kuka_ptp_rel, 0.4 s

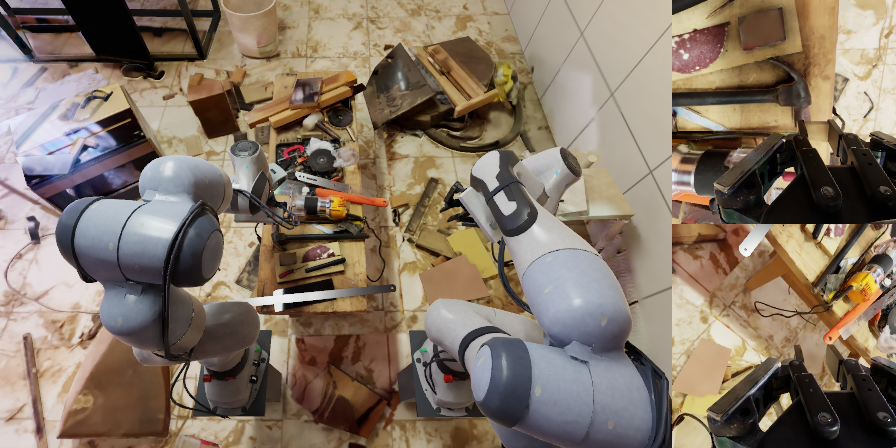R joints -15 -40 -1 -162 32 121 11, 339 -295 251, 17 44 -88, 65 62 44, 30. L joints 10 -4 -21 -153 -5 148 -7, 404 228 97, -3 -1 -100, 0 100 -1, 27. Camera -164 11 1118, 48 0 -88, 0 -100 0

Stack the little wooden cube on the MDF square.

R: GRIP(30.2)
L: PTP_REL {A1 -4.85, A2 -5.33, A3 -0.81, A4 -6.32, A5 -4.05, A6 0.92, A7 4.31}
L: GRIP(0.0)
